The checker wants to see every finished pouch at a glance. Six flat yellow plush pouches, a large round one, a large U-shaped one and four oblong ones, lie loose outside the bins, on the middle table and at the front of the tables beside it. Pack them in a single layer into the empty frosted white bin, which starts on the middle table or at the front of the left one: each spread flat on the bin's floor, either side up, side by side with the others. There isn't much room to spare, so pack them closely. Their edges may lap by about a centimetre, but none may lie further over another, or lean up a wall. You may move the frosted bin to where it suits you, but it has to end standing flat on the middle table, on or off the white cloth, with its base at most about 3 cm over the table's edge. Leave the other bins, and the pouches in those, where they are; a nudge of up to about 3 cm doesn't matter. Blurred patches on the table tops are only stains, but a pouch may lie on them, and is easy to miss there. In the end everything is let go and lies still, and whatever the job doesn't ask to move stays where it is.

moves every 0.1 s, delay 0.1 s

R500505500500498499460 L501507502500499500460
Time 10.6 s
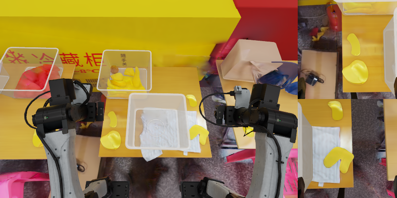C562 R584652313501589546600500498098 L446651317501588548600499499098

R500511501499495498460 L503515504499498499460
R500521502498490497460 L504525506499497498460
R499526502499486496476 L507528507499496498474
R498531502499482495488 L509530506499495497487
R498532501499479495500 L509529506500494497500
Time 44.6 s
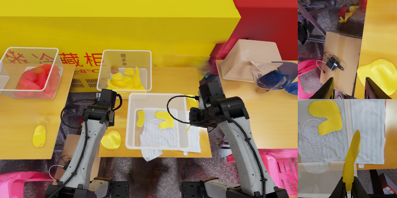C562 R551667310487597520598515490009 L445683319463589529593534513034

R479490501507505493500 L475499493502502494500
R476497502505505490500 L471499494503503493500
R479498503504504492500 L475499494502502494500
R483506504503505489500 L475499494502503495500
R485510504502504487500 L473500495503503494500
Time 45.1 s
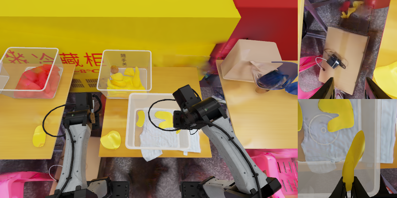C562 R538668309496598521600506493009 L431686316468591527594528517034

R488508503503503489500 L476499495503503495500
R493515505501503487500 L476500495503503496500
R497520504500503486500 L473501496503504495500
R499519504500502487500 L477501497502503496500
R503524503498502486500 L475504498501503496500
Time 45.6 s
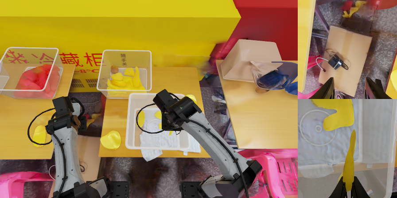C562 R532677309511598516599490495009 L417688312472592527595523520034

R508529502497502485500 L471504499502503495500
R508526501498501487500 L474501499503502496500
R510529501497501486500 L473498501504503497500
R511529503497500486500 L469496504505504498500
R510525503498500488500 L472494505504503498500
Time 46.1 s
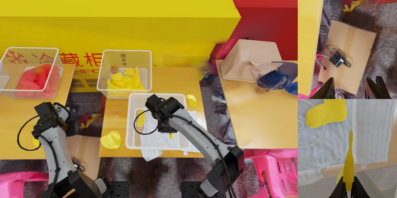C562 R533689309526596507597474497009 L406694309477594525596517521034

R511527503498500488500 L469493505504503499500
R513527503498499488500 L465492505505503499500
R512522503499499489500 L469491504505502500500
R512518502499499490500 L467493505505503500500
R511512503500500492500 L464493505506503500500
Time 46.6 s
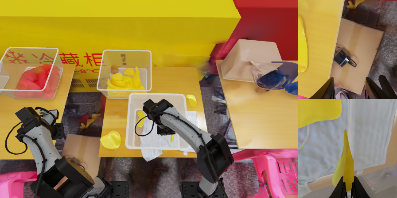C562 R536702309539592499592461500009 L394697306481595523597514522034

R510509504501500493500 L467492505505502500500
R509508503501499494500 L467494504505502500500
R508506503502499495500 L463493505505502501500
R508504503502499495500 L468493503505502501500
R507502503502499496500 L468494503504502501500
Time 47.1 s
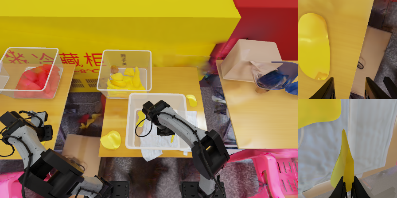C562 R537706309542591497591458502009 L380700305483596524597511523034

R507501503502499496500 L469493504504503501500
R507500503502499497500 L468493503504502501500
R507500503502499497500 L478493502504502500500
R507499503503499497500 L482491503504502500500
R507499503503500497500 L483490504504502500500
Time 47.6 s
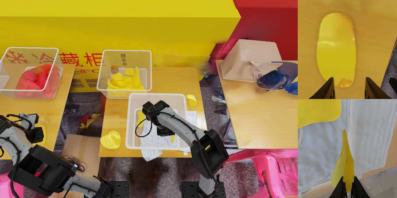C562 R537707309543590497590457502009 L370703304484596524597510523034

R506498503502500497500 L482490504504501501500
R504497503 L484492502504501501500
R502498502 L487491502503501501500
R501498501 L488490503504501501500
L488490504504501501500
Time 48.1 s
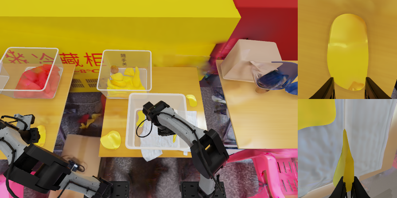C562 R538707310546589499589454502009 L365704303485596524597510522034

L488491503504501501500
L488491503503501500500
L491490503503501500500
L492489503504500501500
L494489503504500501500
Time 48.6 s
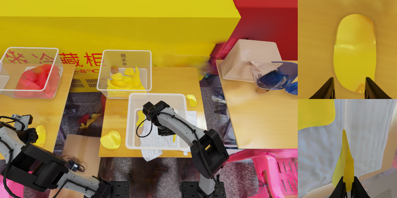C562 R538707310546589499589454502009 L363704303485596523597509522034

L495489503504500501500
L495489504504500501500
L495489504504500501500
L496490503503500501500
L498494502
L500496501
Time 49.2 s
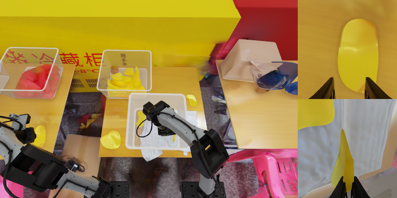C562 R539706310546589499589454502009 L361702304484595526597510523034

L500498500
hold
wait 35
R494496501 L493503497500503500500
R488492501 L486507494500505500500
R479502503 L486516497500505500500
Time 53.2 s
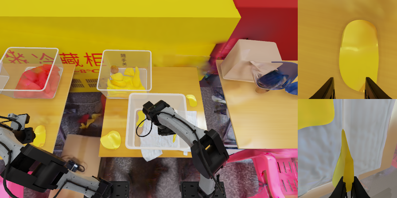C562 R538705310546589499589454501008 L360701303483595527597511522035

R474516502 L493529503500504497500
R473530498498499498500 L499540510500503496500
R477533496497499498500 L502543511499502495500
R482528497 L507542508499502493500
R489525498 L510541506498502492500
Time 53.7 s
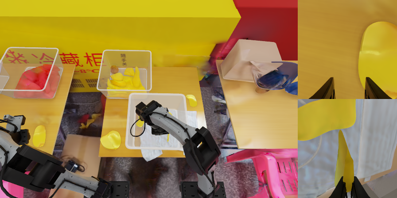C562 R530708311545589500589455501008 L354704303479594528597516520035

R492524498 L510538506498501493500
R495524497 L510535506499501493500
R498524494497499497500 L511533506499501493500
R500524492496499497500 L512533506498502493500
R501523490496499496500 L512531506498502493500
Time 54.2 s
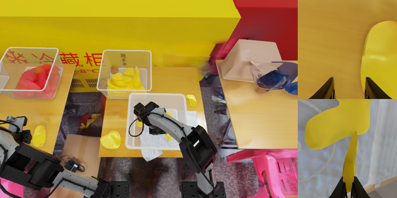C562 R527712313543590502590457499008 L353708303479594528597516520035

R503523490496499496500 L513531506498502493500
R504523490496499496500 L512530506499502493500
R505523490496498496500 L513529506499502493500
R505520491496498496500 L513529506499502493500
R504518491495498496500 L514528506499502493500
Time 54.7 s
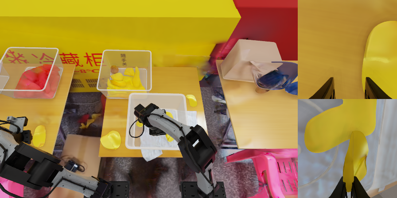C562 R528716313542591502591458499008 L352710304479594528597515520035

R503516492496498496500 L514527506499502493500
R503516492496498496500 L514527505499502493500
R503516492496499496500 L514527506499502493472
R503516492496499496500 L513522505499501494472
R503513493496498496500 L508513504499501496489
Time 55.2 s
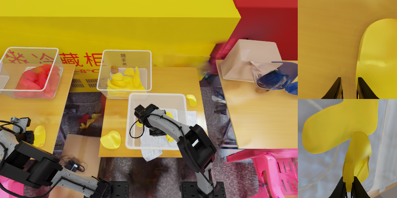C562 R528717312543590501590457499008 L354713305482594528597513519011

R501507495498499498500 L505512500499500497500
R500502498 L505511500499500497500
L505511500499500497500
L505511499498500497500
L505511499498500497500
